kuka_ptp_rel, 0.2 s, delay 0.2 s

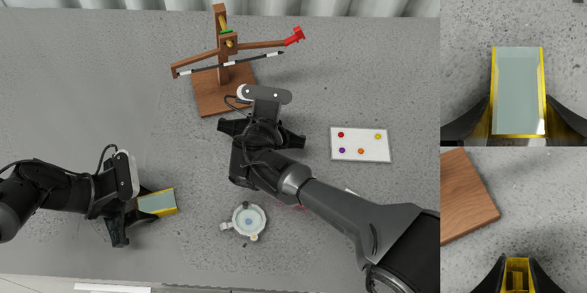R joints 46 114 -81 -54 48 94, 405 -36 38, 70 -13 -71, -20 -98 -2, 16. L joints 1 80 -37 -51 55 109, 239 174 20, 17 -59 -79, -96 -29 1, 40. Camera -1 -5 715, 46 7 -88, 6 -100 -4

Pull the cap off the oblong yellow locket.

R: PTP_REL {A1 0.30, A2 0.05, A3 -0.04, A4 0.01, A5 0.19, A6 0.21}
R: GRIP(0.0)
L: GRIP(0.0)
